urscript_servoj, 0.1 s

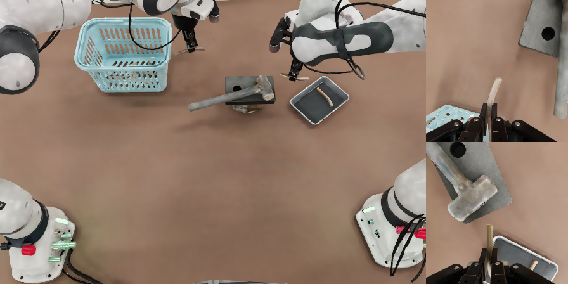R joints 18 -1 12 -135 2 135 -35, 433 -277 177, 0 0 -100, 90 -44 0, 8. L joints -22 33 -25 -86 13 118 26, 535 59 216, 2 -6 -100, -97 -26 0, 9. Camera -245 9 1071, 45 -1 -89, -4 -100 -1
servoj([0.3104, -0.0094, 0.2118, -2.3513, 0.0266, 2.3598, -0.6070]) # right
rq_move(232) # right
servoj([-0.3919, 0.5710, -0.4324, -1.5009, 0.2246, 2.0656, 0.4613]) # left
rq_move(228) # left

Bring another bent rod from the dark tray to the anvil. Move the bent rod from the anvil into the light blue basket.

servoj([0.3328, 0.0412, 0.2343, -2.2702, 0.0003, 2.3261, -0.6760]) # right
rq_move(255) # right
servoj([-0.2994, 0.4879, -0.4489, -1.6120, 0.1936, 2.0911, 0.6087]) # left
rq_move(255) # left
